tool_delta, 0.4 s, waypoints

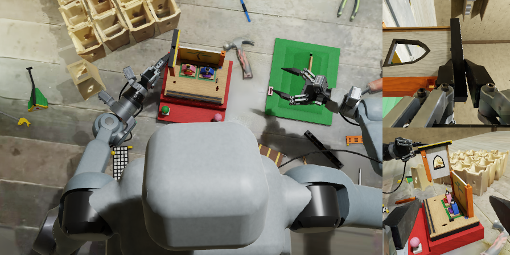R 276 1247 365, -90 19 40, 43 9 90, 80. L -74 1237 438, 62 -1 79, 0 -100 -1, 14. Camera 1544, 0 99 17, 100 0 0

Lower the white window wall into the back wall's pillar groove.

R500500500500500500501 L499486499500500500486
